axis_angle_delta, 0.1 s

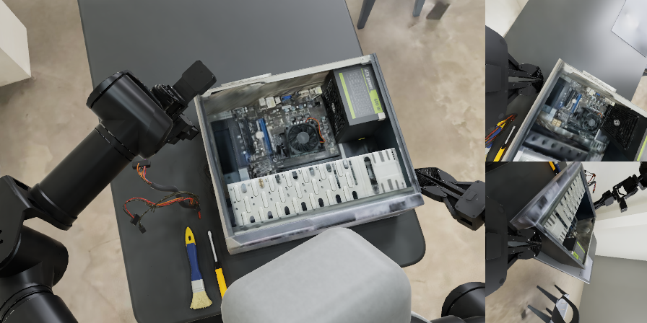R 274 -367 141, 71 46 -54, 55 -84 1, 0. L 498 84 124, 14 -26 -96, -89 -45 -1, 0. Camera 150 50 1141, 23 -6 -97, -24 -97 0

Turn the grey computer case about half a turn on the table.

right position: -0.1 -0.2 0.3; rotation: 0.62 -0.08 0.78 1.3; gripper: 0.0
left position: -0.2 0.2 0.6; rotation: -0.81 0.00 -0.59 1.7
